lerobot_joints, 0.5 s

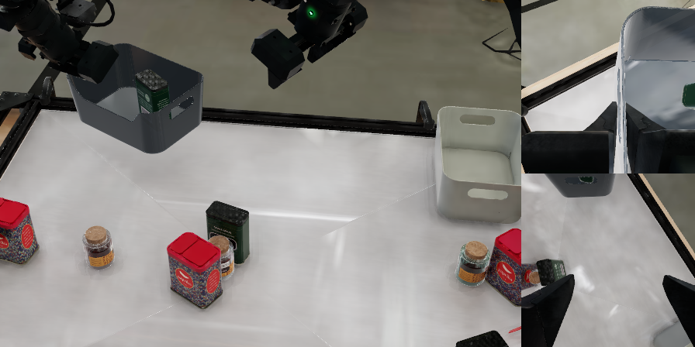R joints -19 110 119 -77 7 12, 160 -60 248, 22 31 -92, 84 -55 2, 79. L joints 60 80 55 -35 3 -2, 290 283 127, 40 -31 -86, -49 -87 8, 2. Camera -747 -124 817, 76 9 -64, 12 -99 0
{"right_j1.pos": -18.9, "right_j2.pos": 110.2, "right_j3.pos": 119.0, "right_j4.pos": -77.4, "right_j5.pos": 6.7, "right_j6.pos": 12.5, "right_grip.pos": 99, "left_j1.pos": 59.8, "left_j2.pos": 80.3, "left_j3.pos": 55.0, "left_j4.pos": -35.1, "left_j5.pos": 2.9, "left_j6.pos": -2.2, "left_grip.pos": 2}

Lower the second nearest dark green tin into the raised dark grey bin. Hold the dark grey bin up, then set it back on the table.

{"right_j1.pos": -18.9, "right_j2.pos": 110.2, "right_j3.pos": 119.0, "right_j4.pos": -77.4, "right_j5.pos": 6.7, "right_j6.pos": 12.5, "right_grip.pos": 100, "left_j1.pos": 66.2, "left_j2.pos": 83.0, "left_j3.pos": 47.3, "left_j4.pos": -25.4, "left_j5.pos": 7.0, "left_j6.pos": 5.1, "left_grip.pos": 0}
